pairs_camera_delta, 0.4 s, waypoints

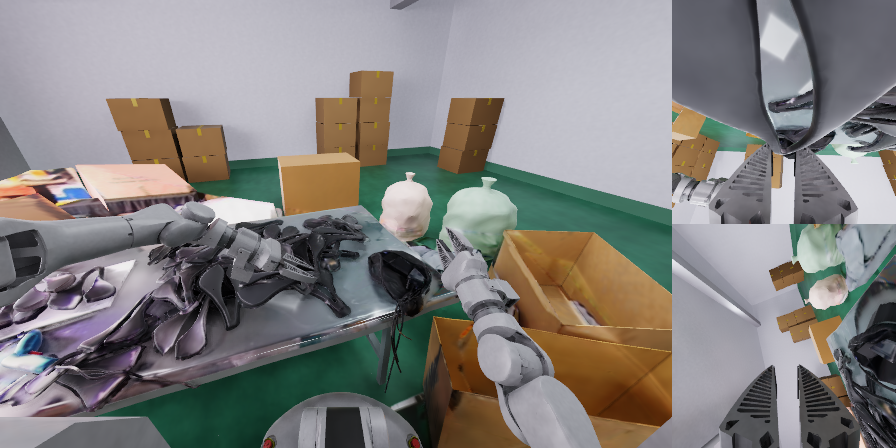R 300 36 674, 4 -56 83, -31 78 54, 36. L -77 149 730, 79 45 41, -23 -41 88, 36. Base. Camera 615, 0 -89 -46

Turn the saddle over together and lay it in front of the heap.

R: position x=+30 y=-1 z=+5 rotation rx=-5.2 ry=+4.3 rz=-3.8 grip=+2 | L: position x=-5 y=+41 z=+19 rotation rx=-0.1 ry=+0.5 rz=+0.5 grip=-36 | base forward=+0 left=+0 turn_left=+0.0
